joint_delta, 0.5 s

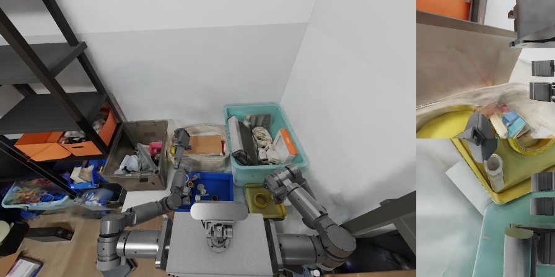R joints -13 111 -111 -123 -24 116 138, 367 -381 155, 20 -41 -89, -93 -38 -3, 58, tips -59 -59 141, -75 -126 141, -51 -144 140, -6 -90 64. L joints -125 -117 -118 48 -119 -14 43, 728 311 229, 16 77 -62, 93 10 36, 67, tips -58 74 135, -70 148 129, -49 176 130, -11 105 33. Camera -111 8 1214, 66 5 -75, 3 -100 -3

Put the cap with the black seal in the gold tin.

R498499500501501498499502t500499499i500501500m500501500r500500500 L457489449442497516563501t501500500i500499500m500500500r500500500
